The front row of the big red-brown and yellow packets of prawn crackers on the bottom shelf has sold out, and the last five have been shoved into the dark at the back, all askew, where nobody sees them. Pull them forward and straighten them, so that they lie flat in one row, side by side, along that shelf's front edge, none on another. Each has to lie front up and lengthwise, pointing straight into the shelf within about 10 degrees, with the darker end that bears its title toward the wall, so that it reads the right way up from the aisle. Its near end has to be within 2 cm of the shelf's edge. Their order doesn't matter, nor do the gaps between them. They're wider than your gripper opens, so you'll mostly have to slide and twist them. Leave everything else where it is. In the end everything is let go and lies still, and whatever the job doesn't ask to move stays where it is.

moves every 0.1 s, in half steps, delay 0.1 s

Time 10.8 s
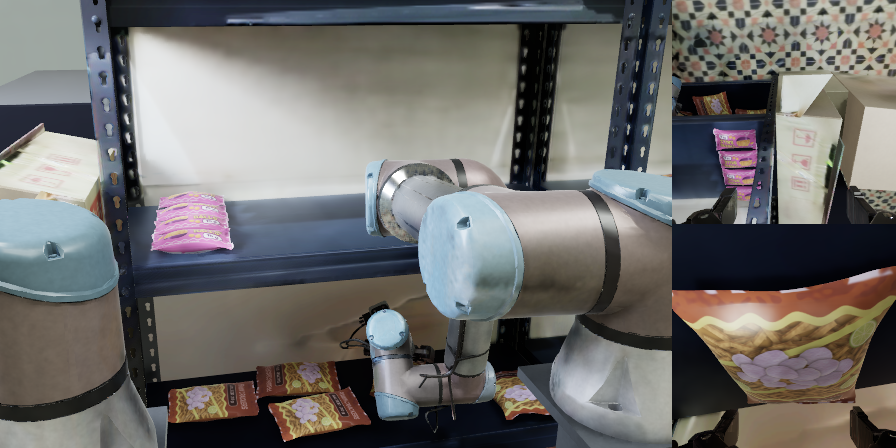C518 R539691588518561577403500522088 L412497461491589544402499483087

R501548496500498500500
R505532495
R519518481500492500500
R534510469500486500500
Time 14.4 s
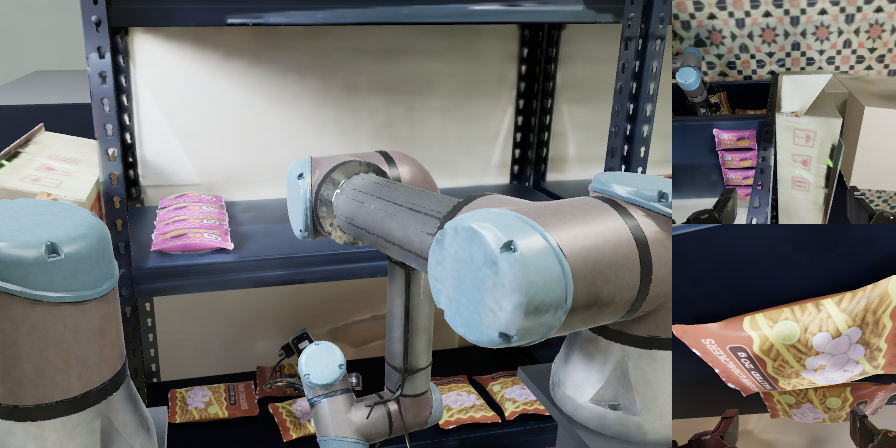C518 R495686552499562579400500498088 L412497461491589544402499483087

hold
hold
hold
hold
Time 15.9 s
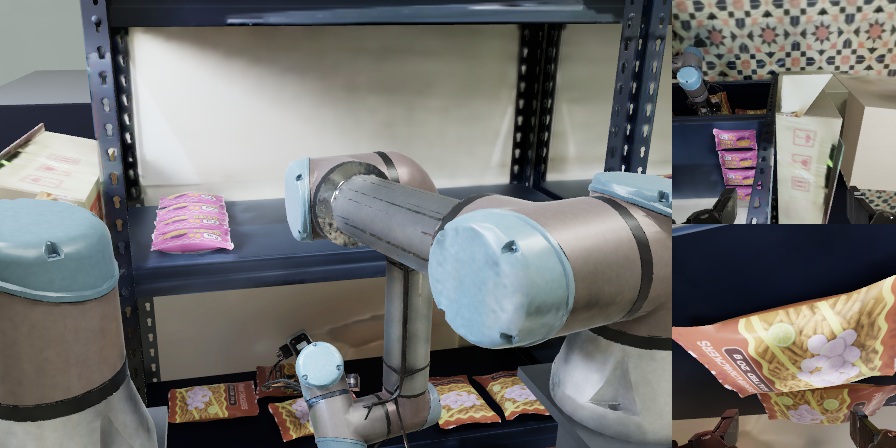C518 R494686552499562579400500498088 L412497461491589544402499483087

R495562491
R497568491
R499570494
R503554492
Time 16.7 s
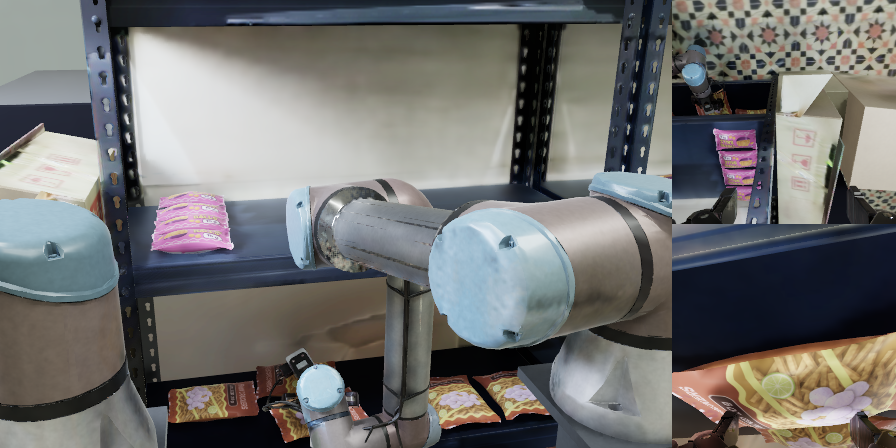C518 R494696551497561579400500496088 L412497461491589544402499483087

R570510479498440500500
R578508481498424500500
R580506481500414500500
R578506483500408500500
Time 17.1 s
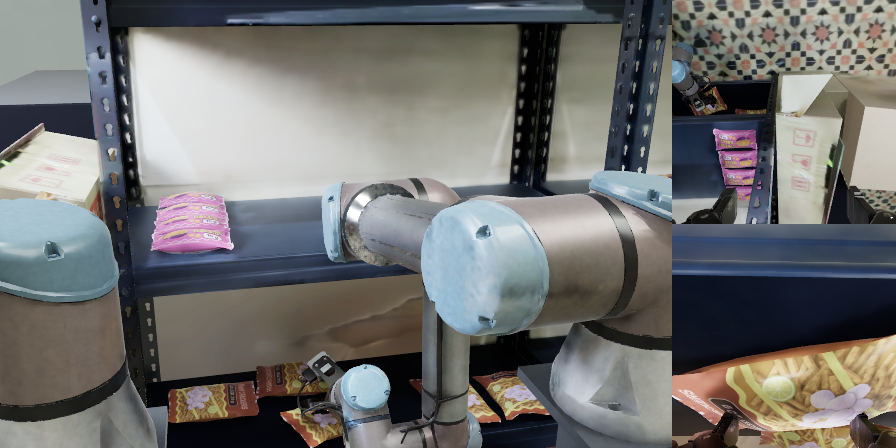C518 R502697550479562576404500473088 L412497461491589544402499483087

R576504484500404500500
R573504490500400500500
R572504494500398500500
R569504497500398502500
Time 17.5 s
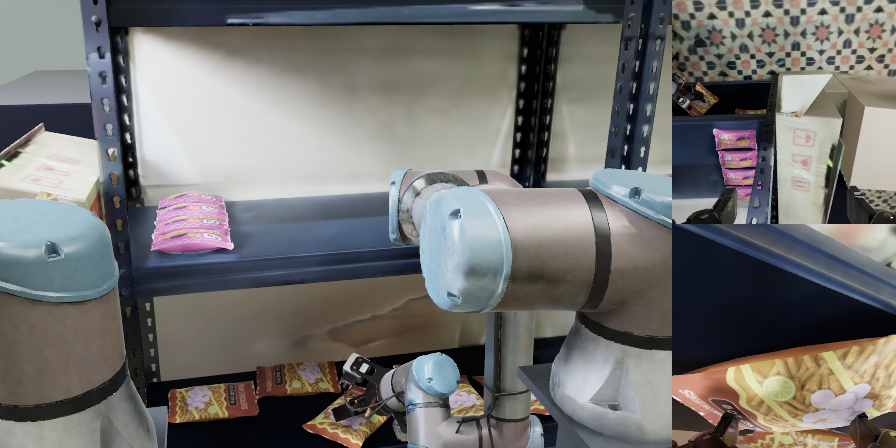C518 R510697549451562562422501437088 L412497461491589544402499483087

R571504502499398504500
R568504505499400504500
R570504508499402504500
R563504509499412504500
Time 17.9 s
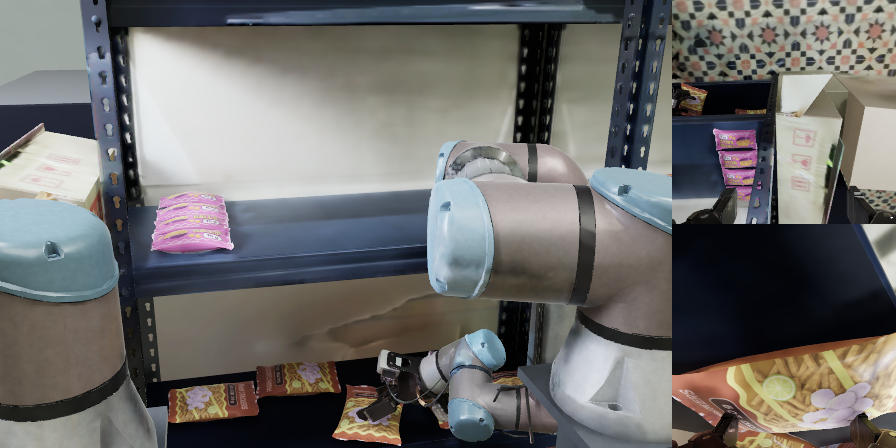C518 R518697550430562535456501410088 L412497461491589544402499483087

R558504508500422502500
R544504503500440502500
R533504499500458502500
R521492497498474502500
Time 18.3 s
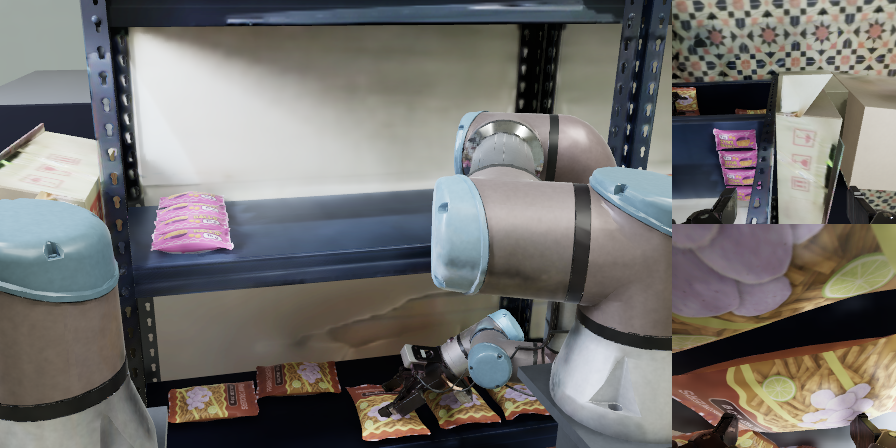C518 R524697551422562511487501401088 L412497461491589544402499483087

R511480496498486500500
R502444498498496500500
R494408499
R467406503500516500500
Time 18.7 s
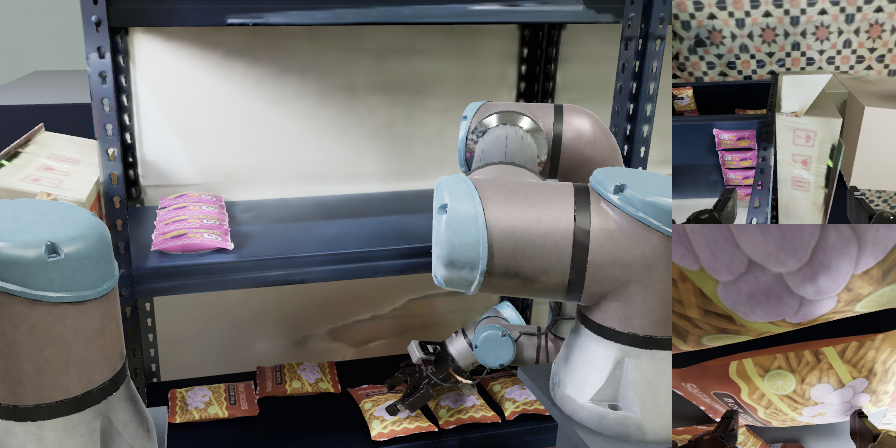C518 R526694551421562505494500400088 L412497461491589544402499483087

R444412505500526500500
R405438511500546502500
R374462516500560502500
R349478518500572502500
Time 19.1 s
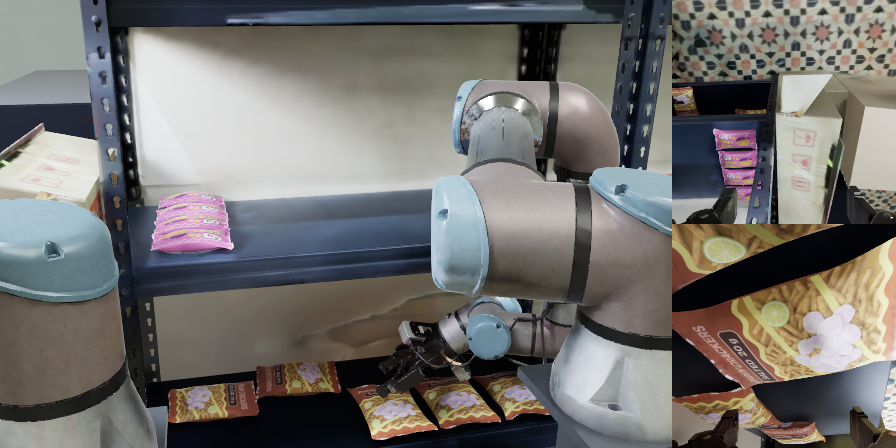C518 R520684553423562513484501401088 L412497461491589544402499483087

R333490515499580504500
R325494516501586504500
R321496517501590504500
R317496518503592507500
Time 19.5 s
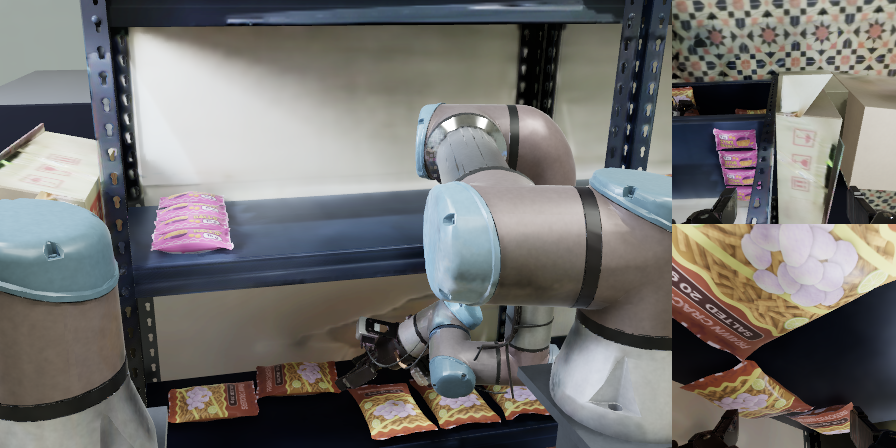C518 R503682555430563535456501410088 L412497461491589544402499483087

R313496518503594507500
R315494518505594507500
R317494516505592507500
R321494517505590505500
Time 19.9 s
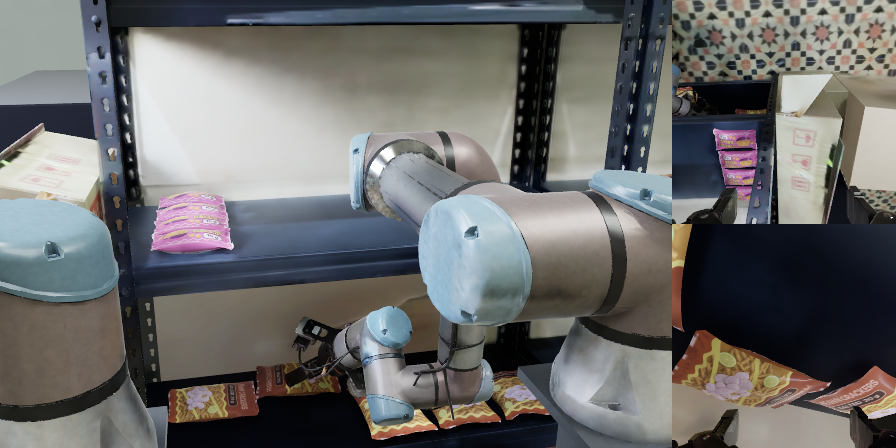C518 R481682559448562559425501434088 L412497461491589544402499483087

R321496515503590505500
R323502513504590503500
R326508512504588503500
R341516508504580501500
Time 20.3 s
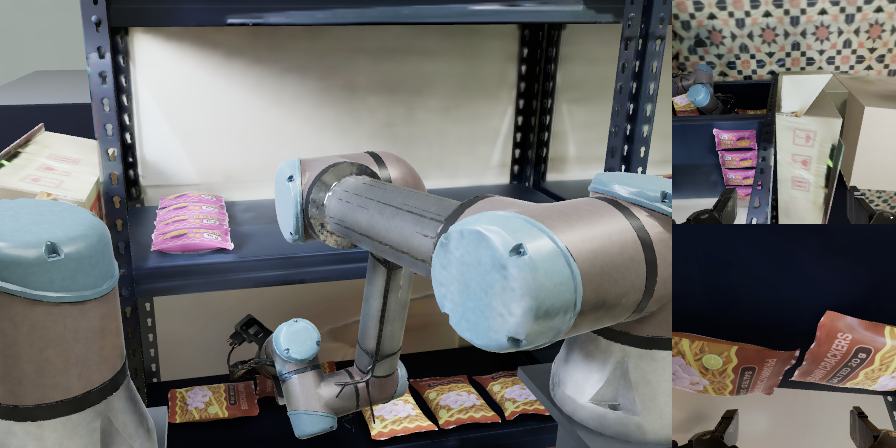C518 R459682562473561575406500466088 L412497461491589544402499483087

R357524505504572501500
R392524500502554500500
R423524497502538500500
R452518494500524500500
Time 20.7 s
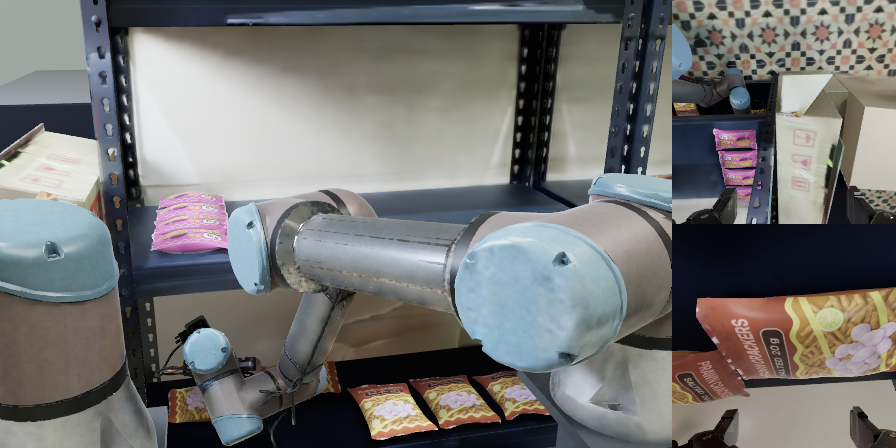C518 R442684564497560580400500496088 L412497461491589544402499483087

R475514494500514500500
R487512494500508500500
R495510495
R499508496
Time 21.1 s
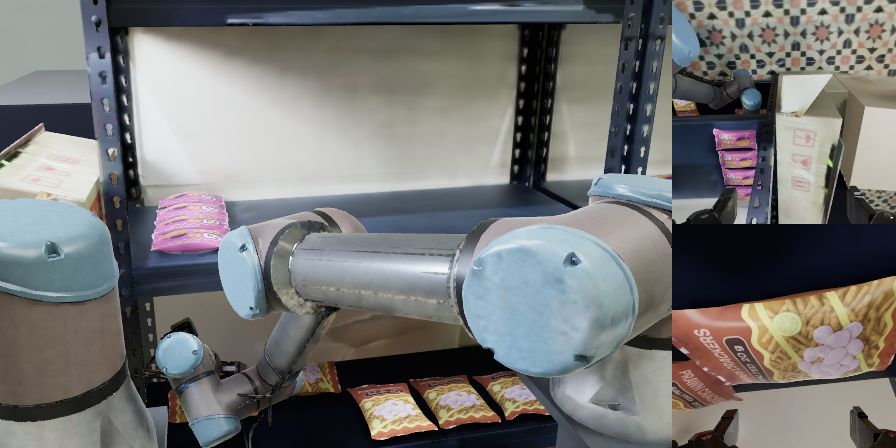C518 R438685564503559581400500504088 L412497461491589544402499483087

R501508496
R501506496
R501506496
R500504498
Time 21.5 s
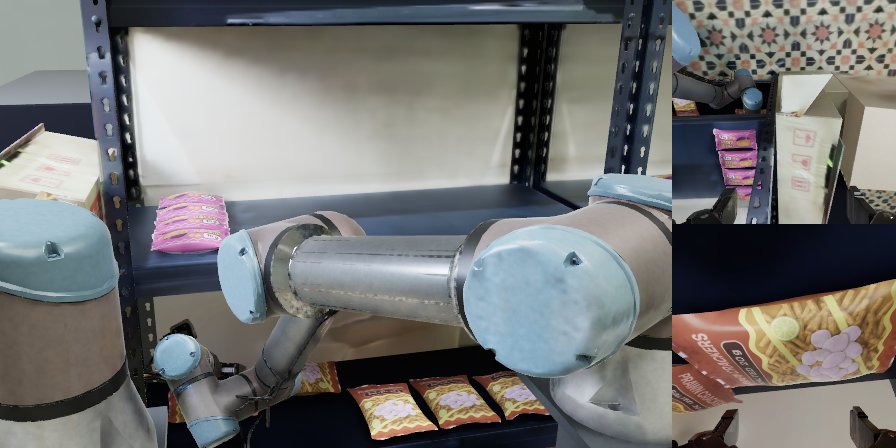C518 R437686563504559581400500505088 L412497461491589544402499483087

hold
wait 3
R498506498500498500500
R497514495
R497536495500496500500
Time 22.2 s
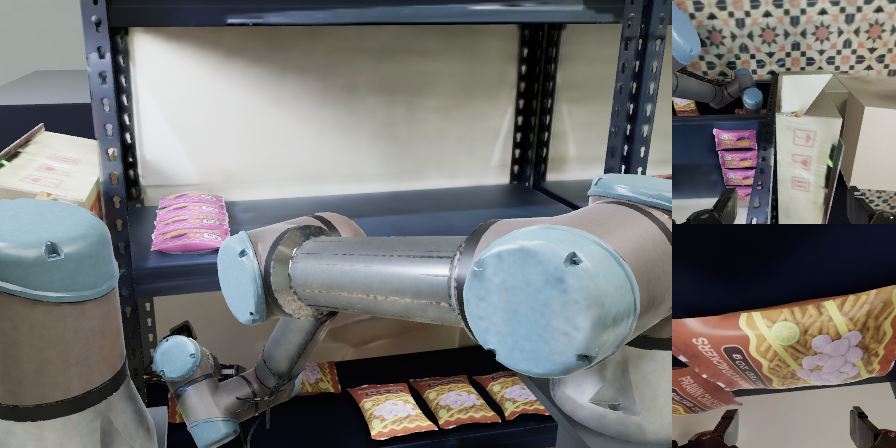C518 R437687563503559580400500504088 L412497461491589544402499483087

R497556495
R496562497
R498562498
R499546496500496500500
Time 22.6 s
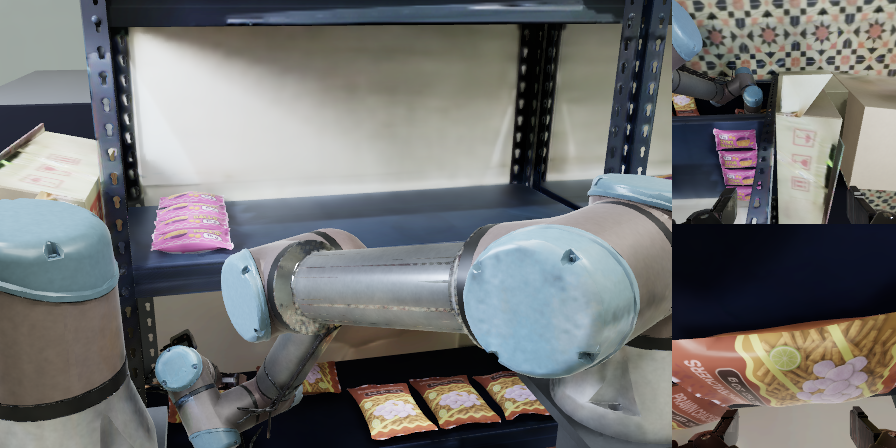C518 R437692562502559580400500503088 L412497461491589544402499483087

R499532492500492500500
R497518481500476500500
R497510471500460500500
R499506455500440500500
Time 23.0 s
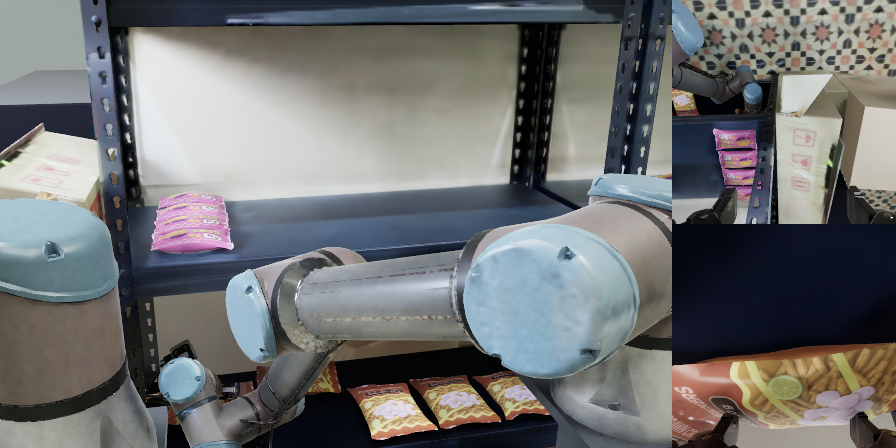C518 R437697561499559581400500499088 L412497461491589544402499483087

R500504441500422498500
R503502432500410498500
R507502424500402498500
R511502421500398498500
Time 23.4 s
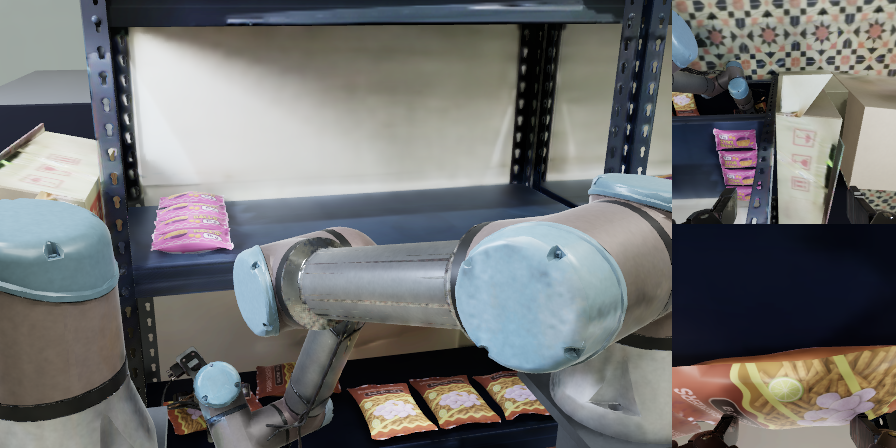C518 R436697556476559577405500470088 L412497461491589544402499483087

R513502419500396498500
R517502420500394500500
R521502422500392500500
R525502425500392500500
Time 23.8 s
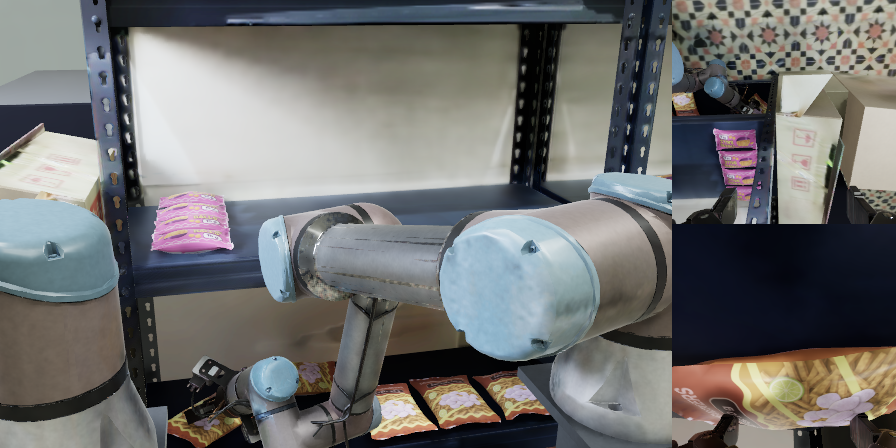C518 R437697547446559559426500432088 L412497461491589544402499483087

R528502428500392500500
R529502434498394500500
R531502436498394502500
R529502448498408502500
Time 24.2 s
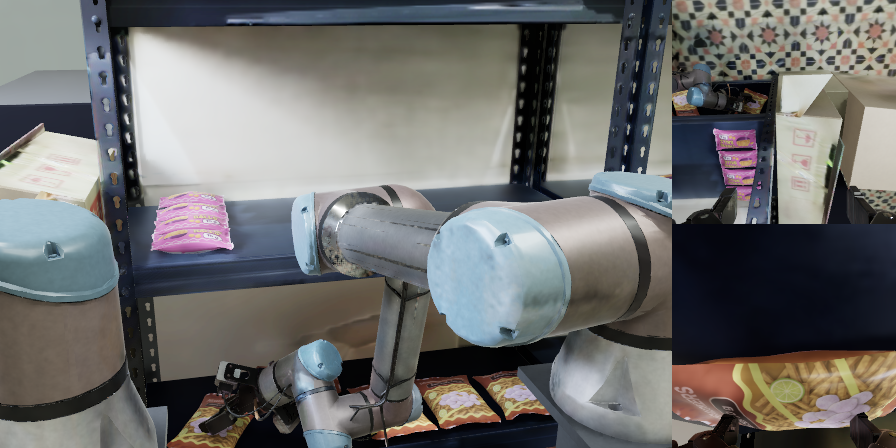C518 R439697539426560529464501407088 L412497461491589544402499483087

R528502456498422502500
R521502469498446502500
R515502480498464502500
R512488488498480502500
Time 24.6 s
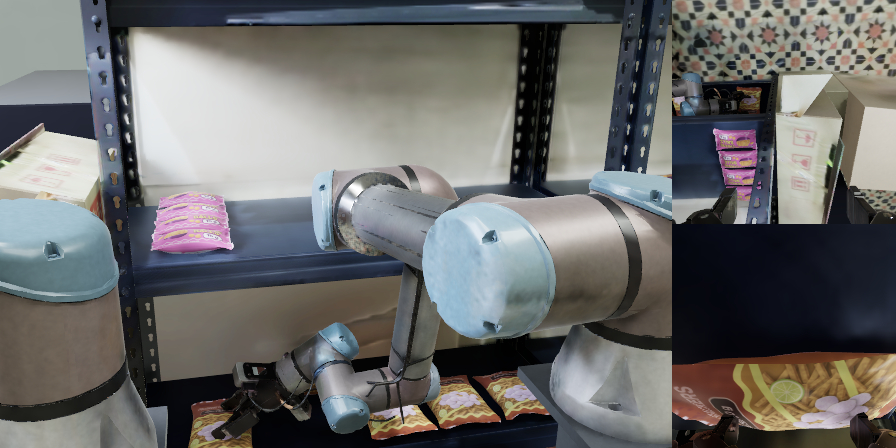C518 R442697534420560502498501400088 L411497461491589544402499483087

R507474493498490500500
R510444504500500500500
R512418514500506500500
R526418541500520500500
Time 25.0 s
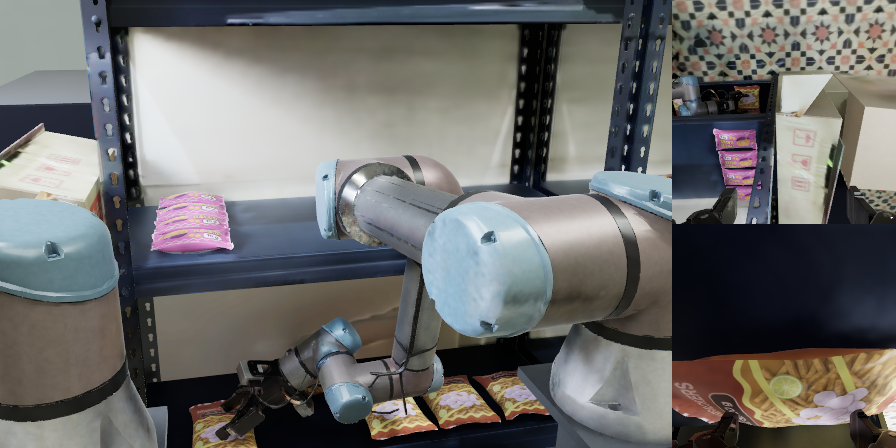C518 R443694532420560497504500400088 L411497461491589544402499483087

R542430564500534500500
R565452594500554500500
R584470619500568500500
R597482638502578500500
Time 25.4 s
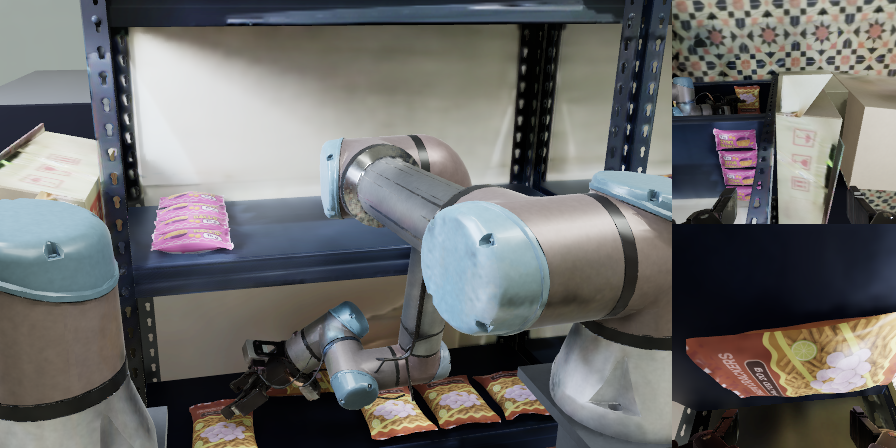C518 R447686539420560507491500400088 L411497461491589544402499483087

R605490647502584500500
R611496650502588500500
R612496654502590502500
R614500655500592502500
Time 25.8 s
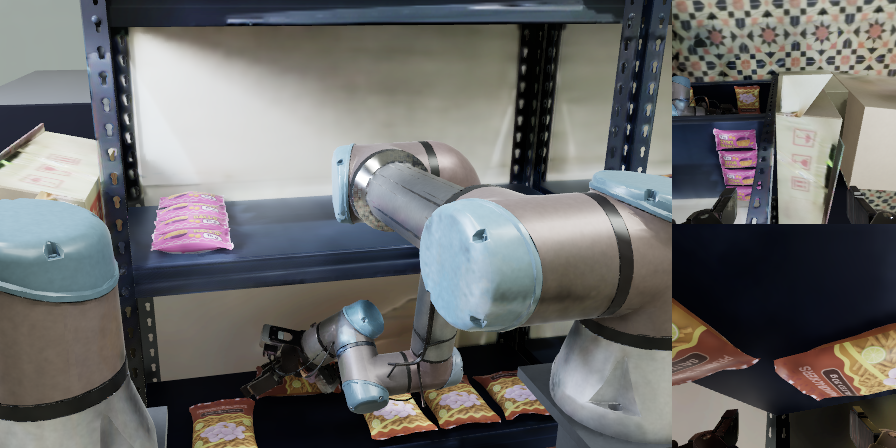C518 R459685556427560533459500409088 L411497461491589544402499483087

R614502655500592502500
R607508639500584502500
R597514626502576502500
R575514596502556500500
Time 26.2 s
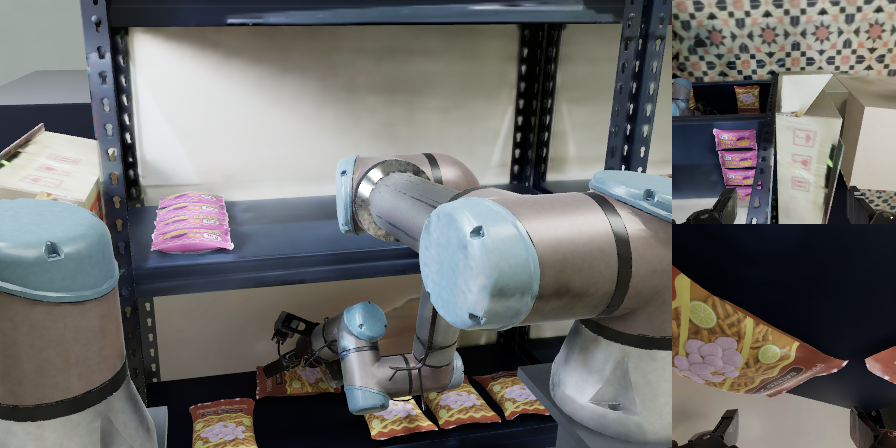C518 R472686574444560557429500430088 L411497461491589544402499483087

R553514570502542500500
R534510542502526500500
R518506523500514500500
R508504512500508500500
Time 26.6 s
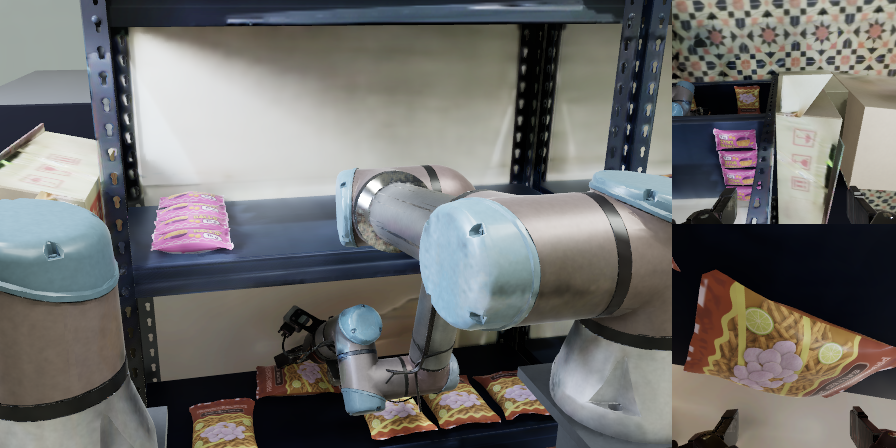C518 R480687583456559567416500445088 L411497461491589544402499483087

R503502505
hold
hold
hold
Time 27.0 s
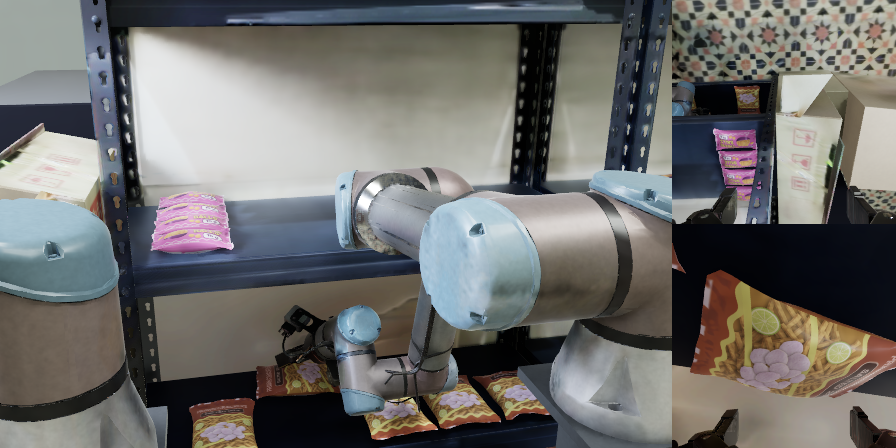C518 R480688584458559569415500447088 L411497461491589544402499483087

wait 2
R500508498
R500514498500496500500
R500534498
R500552498
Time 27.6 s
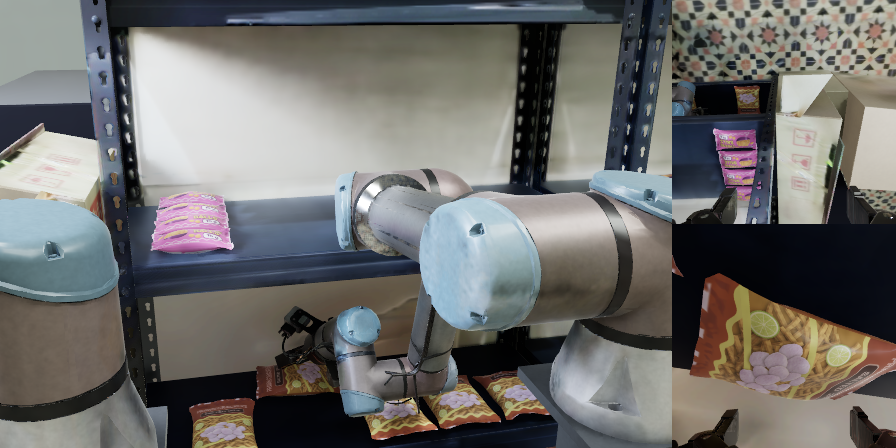C518 R480688584458560568415500447088 L411497461491589544402499483087

R502556498
R502556500
R502542498500504500500
R502528498500508500500
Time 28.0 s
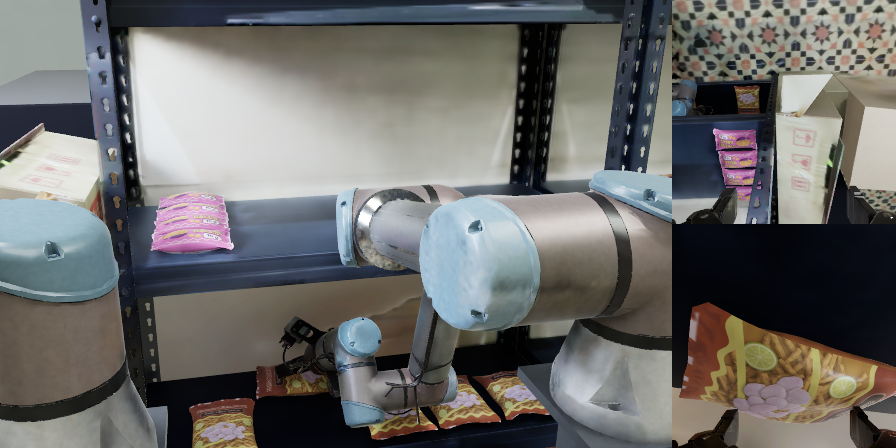C518 R480695584457560568416500446088 L411497461491589544402499483087

R505516495500526500500
R504510490500540500500
R503506480500564500500
R503506470500582500500
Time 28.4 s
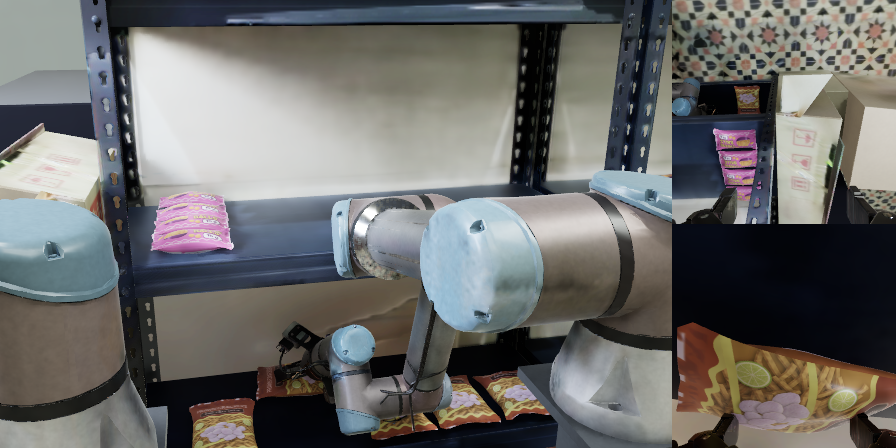C518 R480697584463559572411500454088 L411497461491589544402499483087

R501506458500596500500
R497504447500602500500
R496504437500604500500
R498504429500604500500
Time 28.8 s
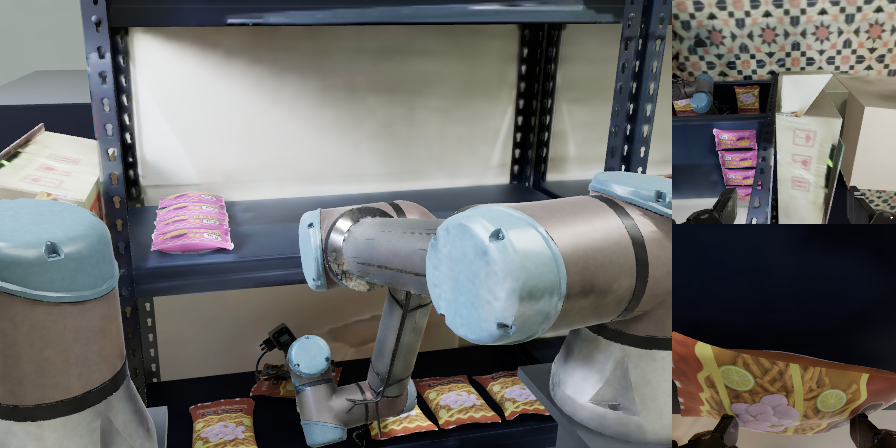C518 R480697581492560580400500490088 L411497461491589544402499483087

R503504419500602500500
R508504414500600498500
R519504408500596498500
R531502402500592498500
